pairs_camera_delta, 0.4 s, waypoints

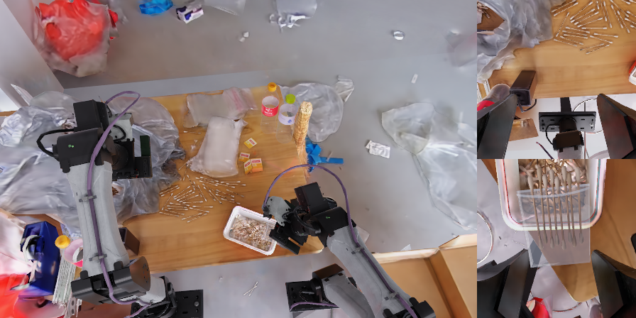R 143 228 887, -49 29 82, 40 -77 50, 67. L -275 40 755, 0 10 100, 100 -7 1, 87. Camera 953, -2 -55 -84

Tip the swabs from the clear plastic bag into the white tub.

R: position x=+0 y=-2 z=-5 rotation rx=-3.9 ry=+7.5 rz=-4.9 grip=-11 | L: position x=+0 y=+0 z=+0
